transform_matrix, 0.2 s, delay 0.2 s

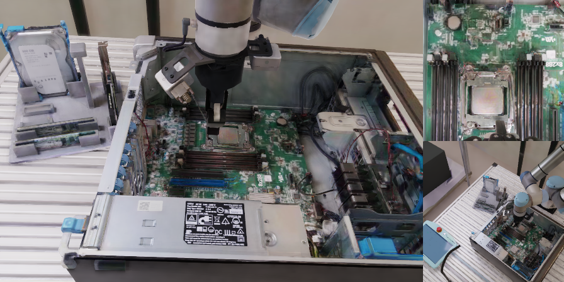R 335 -74 62, 0 0 -100, 100 -6 0, 0. Camera 759 -129 472, -69 9 -72, 6 100 7
matrix: 0.062 0.998 -0.002 0.335 0.998 -0.062 0.003 -0.074 0.003 -0.002 -1.000 0.062; gripper: 0.000

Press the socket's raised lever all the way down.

matrix: 0.062 0.998 0.003 0.339 0.998 -0.062 -0.003 -0.084 -0.003 0.003 -1.000 0.068; gripper: 0.040
